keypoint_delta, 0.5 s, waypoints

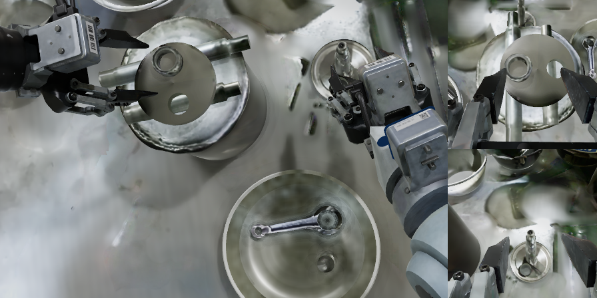R 17 673 164, -27 65 71, 93 0 36, 54. L -211 582 145, 57 82 11, 19 0 -98, 53. Camera 880, -20 97 9, 98 21 0

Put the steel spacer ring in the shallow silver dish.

R500500500496500498504500501 L495512517501500496499500505
